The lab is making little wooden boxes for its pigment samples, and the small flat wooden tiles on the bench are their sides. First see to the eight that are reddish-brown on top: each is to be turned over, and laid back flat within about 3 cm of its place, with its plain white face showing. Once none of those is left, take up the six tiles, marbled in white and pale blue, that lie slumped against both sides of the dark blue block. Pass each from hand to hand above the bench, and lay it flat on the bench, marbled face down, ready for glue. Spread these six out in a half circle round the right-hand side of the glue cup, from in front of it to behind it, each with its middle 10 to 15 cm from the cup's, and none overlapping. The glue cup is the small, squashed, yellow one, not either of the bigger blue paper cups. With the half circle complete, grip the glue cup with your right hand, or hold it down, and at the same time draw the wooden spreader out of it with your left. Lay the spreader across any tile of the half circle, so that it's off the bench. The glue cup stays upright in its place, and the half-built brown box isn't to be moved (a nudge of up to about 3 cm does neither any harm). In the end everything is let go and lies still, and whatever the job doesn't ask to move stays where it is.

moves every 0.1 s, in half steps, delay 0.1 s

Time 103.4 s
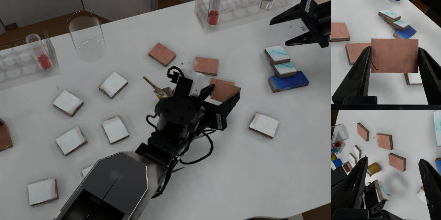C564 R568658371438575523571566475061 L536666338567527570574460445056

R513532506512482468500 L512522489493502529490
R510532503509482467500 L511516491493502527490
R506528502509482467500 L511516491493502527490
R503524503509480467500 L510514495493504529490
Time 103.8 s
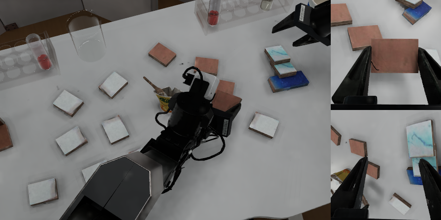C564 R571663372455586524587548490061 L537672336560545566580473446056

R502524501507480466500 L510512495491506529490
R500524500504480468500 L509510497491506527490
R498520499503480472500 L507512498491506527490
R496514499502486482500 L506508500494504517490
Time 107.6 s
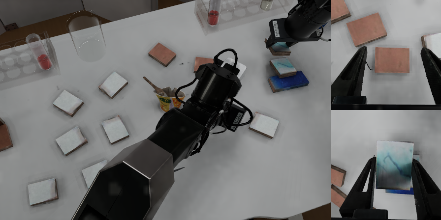C564 R568669372480596519598518509040 L538670338549567556581490442068

R453420483498516533490 L469434524512494470500
R451428482498516533490 L471440524509494471500
R452438480494516532490 L471446524509496471500
R452444480494516532490 L473450525510496470500
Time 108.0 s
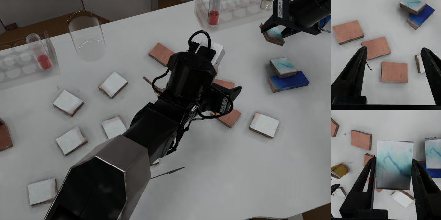C564 R560654369461590520591540495040 L533658342559551562579477443068

R454452481491514533490 L474456523508496469500
R456456480491514533490 L476460522507498471500
R459464483490514532490 L479464520507498471500
R460468481488512532490 L481466521510498470500
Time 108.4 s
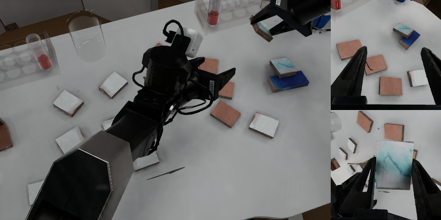C564 R552646366444580520578559480040 L530649346568534565573463443068

R464472482488512532490 L483470520508500469505
R466474483488510532490 L484476518507500471505
R468478483486510531490 L486484518507500471505
R469480486484510531490 L488484517505502470500
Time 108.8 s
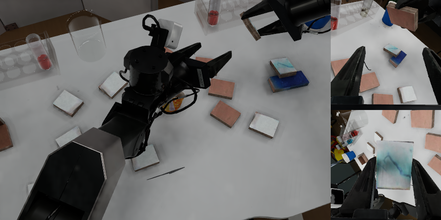C564 R545641364429568519560572466040 L527641350573514567563450441072

R471484484484508531490 L490488518505504472500
R473484485484506531490 L490486518507504471500
R477486486482506530490 L494484517507504471500
R478488489483506528490 L498488514507504473500
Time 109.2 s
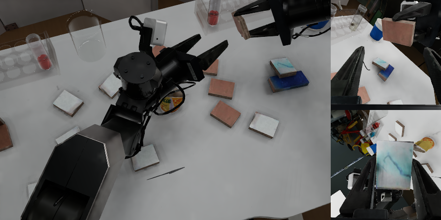C564 R539638362415551516538578451040 L526638353576493564548439437074

R486492491490502518490 L499494510506504483500
R488494492490502518490 L501496509506504483505
R486490491484502524490 L503490509505504477505
R490494491488502519490 L504496508506504483500
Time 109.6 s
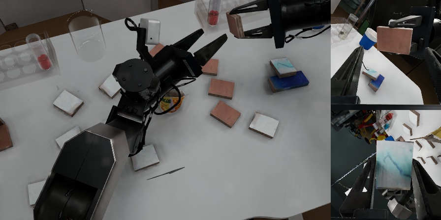C564 R536637361409539514524577442040 L527635355576479561535434434078

R489496494487502521490 L508502507506506481500
R486494491481500527490 L511496506506508475500
R490498493489498515490 L507500504506504483500
R496506494 L504506499
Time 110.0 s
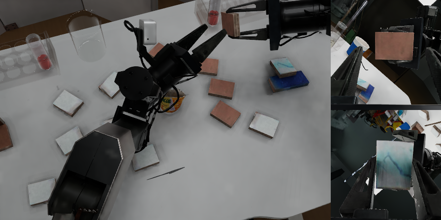C564 R534635360405528512513574434040 L528636356575469558525432431078

hold
L501492498
L500492500
L500494500
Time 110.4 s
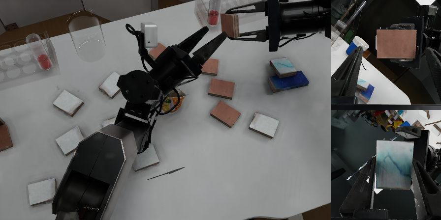C564 R534636360404527512513574434040 L528637356575468558524432431078

L501494498
L501496498
hold
hold
hold
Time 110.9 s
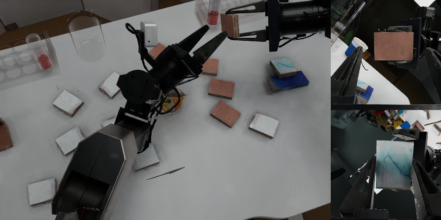C564 R534636360404527511513574434040 L528636356575467558524432430078

hold
L513500506
L522498509
L525498506
L522502505
L513504506
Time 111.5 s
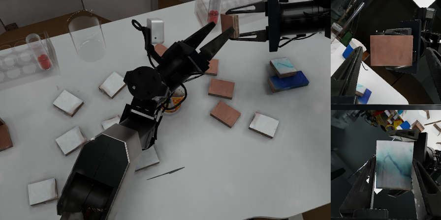C564 R534636360404527511513574434040 L531634357575466557523432430078

L511502506
L513504506500498500500
L517504506
L518504504
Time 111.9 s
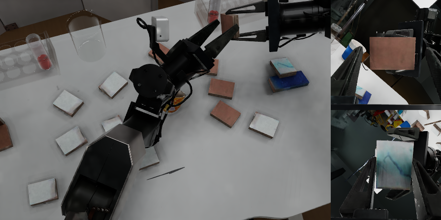C564 R534636360404527511513574434040 L534634358574466558523432431078

L510504503500500500460
L501502503500500500460
L499504502500500500460
L500502500500500500460
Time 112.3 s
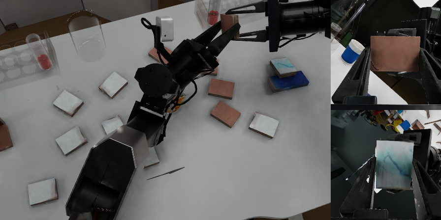C564 R534636359404527511513574434040 L535635359574466559523431431056

L500502500500500500460
L500500500500502500460
hold
hold
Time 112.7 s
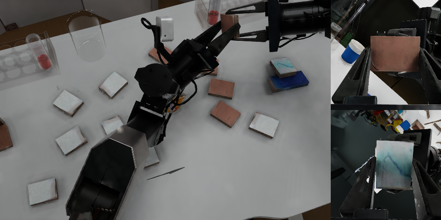C564 R534636359404527511513574434040 L535635359574466559523431431056

hold
hold
R499500502500500500523
R499500502500500500523
R500500500500502500519
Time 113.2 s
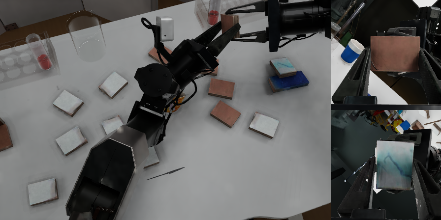C564 R534636359404527511513574434059 L535635359574466558522431431056

hold
hold
hold
hold
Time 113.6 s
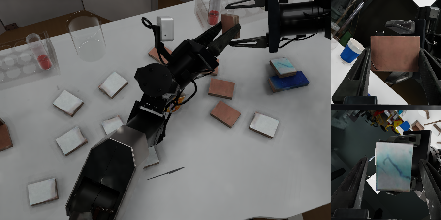C564 R534636359404527512513574434062 L535635359574466558522431431056

R523502505506500496500 L482506486498496508490
R545508510510498489500 L465510472496494513490
R562512516512500483500 L465518453494492519490
R566514517515500480500 L470524444493492523490
R555514513512500483500 L483528448492494518490
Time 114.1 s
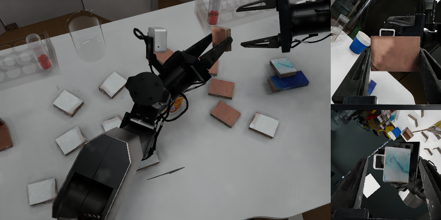C564 R544639361408537512524578442062 L530640351575478562534432435056

R553520513512498481500 L491534449491492520490
R556530510516496476500 L499542443492492525490
R543526510510500482500 L505532451492496518490
R542526507511498480500 L507532452491496520490
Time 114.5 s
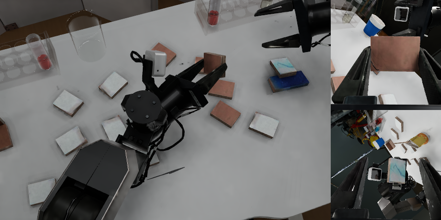C564 R553644362414548515535579450062 L529647342574492567547435441056

R549536505517492472500 L504540449491494529490
R551540506518492470500 L507546446488494532490
R546540506516492469500 L510544449486494531490
R537536503516492469500 L510540455486496531490
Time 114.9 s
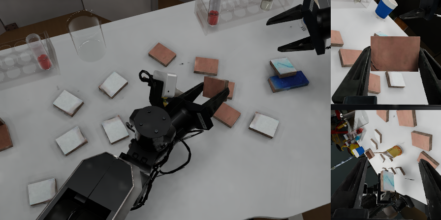C564 R561650363423561517553576463062 L529655334571509570561441447056

R533536502516490471500 L509536459488496532490
R529534501514488471500 L507534466488496532490
R528536498512488468500 L508534469488498532490
R521534500512486468500 L507530473488498532490
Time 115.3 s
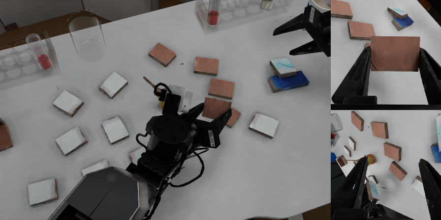C564 R568657364437575520571566477062 L530664327563532571575452454056

R515532499510484470500 L507524477488500532490
R509530497510482470500 L508520482488500530490
R509528499510482470500 L507518483488500530490
R507526498508482469500 L507520485486500531490
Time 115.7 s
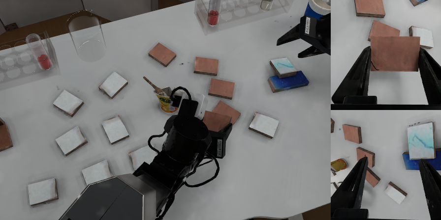C564 R572663364453586522586549490062 L530670323553552567585466459056

R505526497506482468500 L508518488486502531490
R501524498506480468500 L506514494488502530490
R498520499505482472500 L506514496487502527490
R496512499502488482500 L504512495490502518490
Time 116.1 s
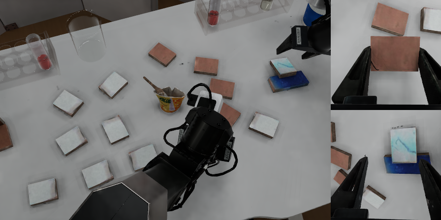C564 R574668364473594522596526505062 L530674321539570560591482462056

R498512499502486482500 L503510497492502518490
R502514501502484475500 L501514496488502524490
R498514499502488482500 L505512497490504518490
R494514500500484479500 L504510499489504520490
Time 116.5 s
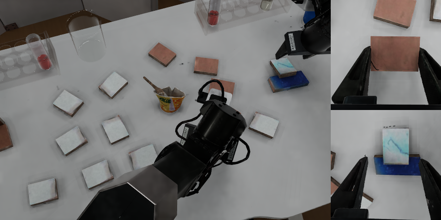C564 R575669364484596521598514512062 L531677320531578555592491462056

R500514500501480471500 L499514497485504527490
R494512500499488483500 L503508499490502518490
R492506498499496496500 L506504502
hold
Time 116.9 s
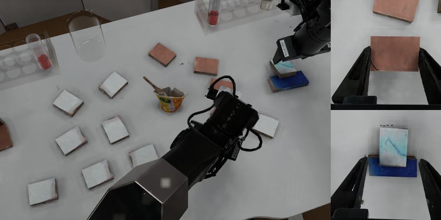C564 R575671363495598521598500521062 L531679320521585548592499461056

hold
hold
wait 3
R500520506 L500512500
R498542512 L500522500
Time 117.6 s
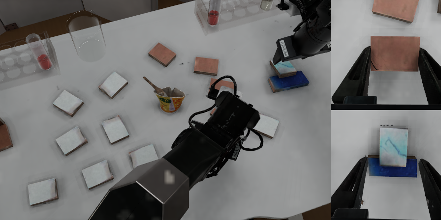C564 R574672364495598521598500522062 L531679320521585549592500461056

R499550508 L499526502
R503548505 L500526500
R503534503 L499518502
R501528503 L499514502
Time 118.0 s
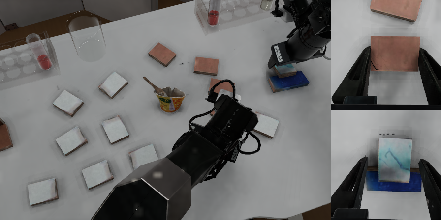C564 R574680365495598521598500522062 L531683321521585548592500461056

R502516501498500499460 L500508500500500500514
R502508501498500499460 L500504500501500498514
R502502501500500500460 L500502500501500498511
R502502501500500500460
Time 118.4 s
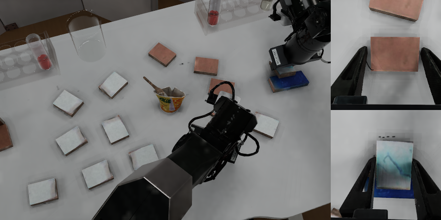C564 R574682365495598521598500522040 L531684321521585549592500461067

R502502501500500500460
R502502501500500500460
hold
R498476499499504510490 L497474503504502495500
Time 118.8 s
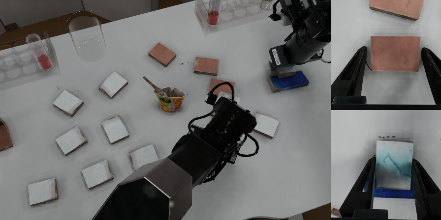C564 R574682366495598521598500522040 L531685321521585549592500461068

R494450500500506519490 L496448507507504490500
R480416502503512528490 L493416523514506482500
R467394504507516536490 L484400537518508476500
R453396502507514538490 L475404545519506473500
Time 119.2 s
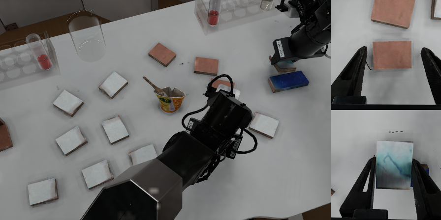C564 R569670364479596521597518515040 L531672323533578553589493456068

R448404500505514537490 L472412548519506473500
R444418497500514538490 L473426546517508474500
R444426497500512538490 L473432546517506474500
R443438494498510537490 L473440546519506475500
